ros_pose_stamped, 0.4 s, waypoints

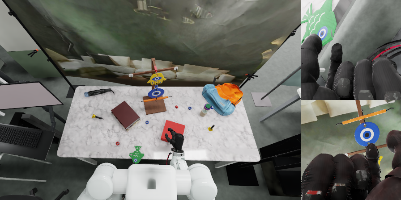R 323 -107 221, 61 73 -31, -76 43 -49, 23, tips -22 -149 180, -17 -171 174, -14 -128 91, -2 -131 77, 6 -133 70. L 132 141 3, 96 -27 0, 0 1 -100, 22, tips -31 148 194, -15 167 190, -29 126 96, -17 127 82, -2 122 75. Camera -26 -5 1291, 49 2 -87, 1 -100 -1
right_pose: {position: {x: 0.3229, y: -0.1067, z: 0.2207}, orientation: {x: -0.527, y: 0.616, z: 0.098, w: 0.577}}
right_gripper: {position: 0.0231}
right_thumb: {thumb_x: -0.0220, thumb_y: -0.1491, thumb_z: 0.1804}
right_index: {index_x: -0.0170, index_y: -0.1709, index_z: 0.1743}
right_middle: {middle_x: -0.0136, middle_y: -0.1275, middle_z: 0.0908}
right_ring: {ring_x: -0.0021, ring_y: -0.1310, ring_z: 0.0769}
right_little: {little_x: 0.0061, little_y: -0.1326, little_z: 0.0704}
left_pose: {position: {x: 0.1323, y: 0.1410, z: 0.0030}, orientation: {x: -0.425, y: 0.566, z: -0.562, w: 0.428}}
left_gripper: {position: 0.0221}
left_thumb: {thumb_x: -0.0309, thumb_y: 0.1484, thumb_z: 0.1942}
left_index: {index_x: -0.0146, index_y: 0.1673, index_z: 0.1904}
left_middle: {middle_x: -0.0289, middle_y: 0.1261, middle_z: 0.0963}
left_ring: {ring_x: -0.0171, ring_y: 0.1268, ring_z: 0.0816}
left_little: {little_x: -0.0022, little_y: 0.1221, little_z: 0.0747}

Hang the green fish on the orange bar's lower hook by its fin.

right_pose: {position: {x: 0.3228, y: -0.1065, z: 0.2207}, orientation: {x: -0.527, y: 0.616, z: 0.097, w: 0.577}}
right_gripper: {position: 0.0265}
right_index: {index_x: -0.0169, index_y: -0.1708, index_z: 0.1742}
right_ring: {ring_x: -0.0021, ring_y: -0.1310, ring_z: 0.0770}
left_pose: {position: {x: 0.1535, y: 0.1342, z: 0.0009}, orientation: {x: -0.424, y: 0.567, z: -0.562, w: 0.427}}
left_gripper: {position: 0.0214}
left_little: {little_x: -0.0021, little_y: 0.1221, little_z: 0.0748}
